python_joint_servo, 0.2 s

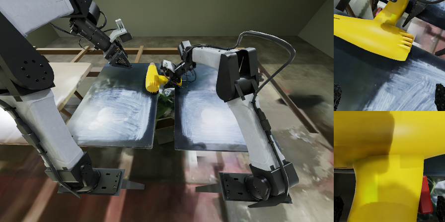R joints 21 152 135 -47 -38 -63, 514 35 19, 8 69 -72, 99 -1 11, 94. L joints 1 117 116 -74 32 62, 444 204 186, 22 -53 -82, -91 -42 2, 93. Camera -19 4 453, 58 3 -81, 3 -100 -2
right.servo_j([0.374, 2.661, 2.351, -0.824, -0.662, -1.092])
right.gripper.move(0.094)
left.servo_j([0.024, 2.043, 2.030, -1.295, 0.559, 1.078])
left.gripper.move(0.093)

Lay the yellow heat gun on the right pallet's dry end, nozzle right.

right.servo_j([0.373, 2.665, 2.360, -0.826, -0.672, -1.100])
right.gripper.move(0.053)
left.gripper.move(0.094)
